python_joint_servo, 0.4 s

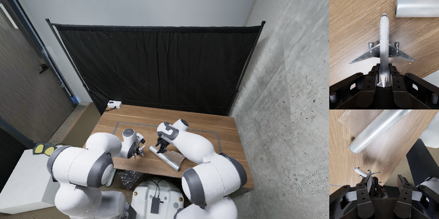R joints 23 -1 -2 -140 46 130 15, 404 11 191, -17 52 -84, -95 -31 0, 50. L joints 9 -2 -19 -159 -5 161 -17, 397 184 94, 7 -3 -100, -55 -84 -1, 16. Camera -90 -57 1151, 69 4 -72, 9 -100 3
right.servo_j([0.403, -0.018, -0.038, -2.441, 0.798, 2.275, 0.264])
right.gripper.move(0.050)
left.servo_j([0.153, -0.039, -0.336, -2.774, -0.084, 2.808, -0.300])
left.gripper.move(0.016)

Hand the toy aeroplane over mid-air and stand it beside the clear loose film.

left.servo_j([0.060, -0.151, -0.325, -2.779, -0.210, 2.676, 0.124])
left.gripper.move(0.000)
